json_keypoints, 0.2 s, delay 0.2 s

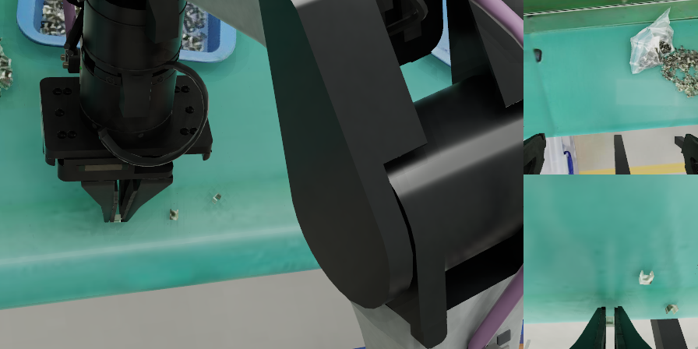R 294 -72 17, -32 -2 -95, 4 -100 0, 5. L 275 277 316, 49 1 -87, 2 -100 -1, 90. Camera 3 3 714, 40 -23 -89, -9 -97 21
{"right": {"points": [332.2, -70.6, 131.0, 293.8, -59.9, 17.2, 294.8, -85.0, 17.2]}, "left": {"points": [215.4, 274.9, 420.7, 275.5, 221.8, 315.9, 273.6, 331.3, 316.6]}}

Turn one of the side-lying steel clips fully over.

{"right": {"points": [313.6, -69.1, 162.5, 308.1, -58.6, 42.7, 310.0, -78.5, 42.5]}, "left": {"points": [215.3, 274.9, 420.7, 275.4, 221.7, 316.0, 273.5, 331.3, 316.6]}}
